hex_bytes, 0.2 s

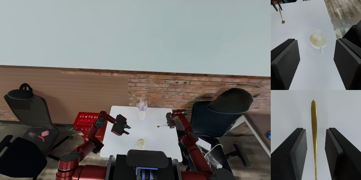R 403 1186 585, 4 100 7, 16 7 -99, 22. L -52 933 399, 69 71 -16, -22 0 -98, 41. Camera 1213, 1 72 69, 100 -1 0

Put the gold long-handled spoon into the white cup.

7FA806818800800800B7D8008008008008008007B8
